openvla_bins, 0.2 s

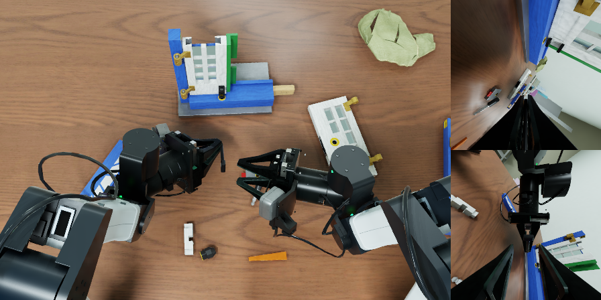R 33 40 813, -96 -18 22, 2 -82 -58, 37. L -19 -8 872, 73 -38 57, 2 -81 -58, 5. Camera 901, 0 -34 -94

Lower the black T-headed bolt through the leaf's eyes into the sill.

128 128 128 128 128 128 106 128 128 128 128 128 128 0
